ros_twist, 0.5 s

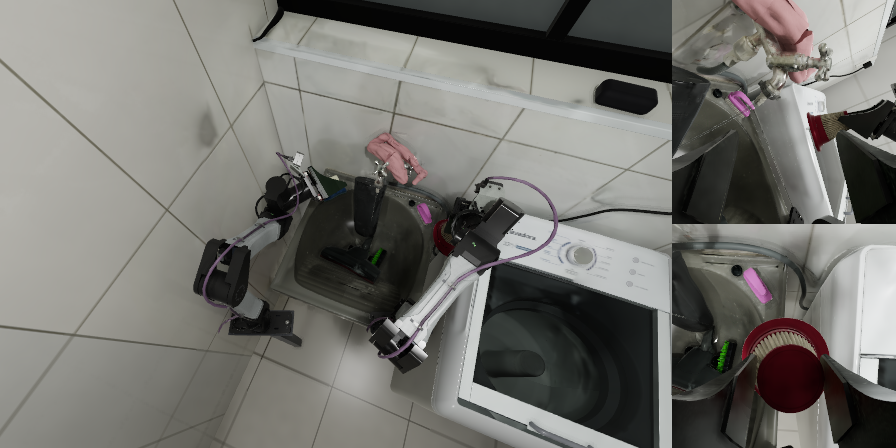R 233 -376 275, 78 -23 -58, -29 -96 0, 55. L 371 -27 260, 53 -85 7, -49 -23 84, 83. Camera -128 -37 970, 46 2 -89, 1 -100 -2

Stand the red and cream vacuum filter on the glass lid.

right_twist: {linear: {x: -0.048, y: -0.106, z: 0.011}, angular: {x: 0.00, y: 0.01, z: -0.48}}
right_gripper: {position: 0.030}
left_twist: {linear: {x: 0.073, y: -0.007, z: 0.018}, angular: {x: -0.20, y: 0.41, z: -0.03}}
left_gripper: {position: 0.077}
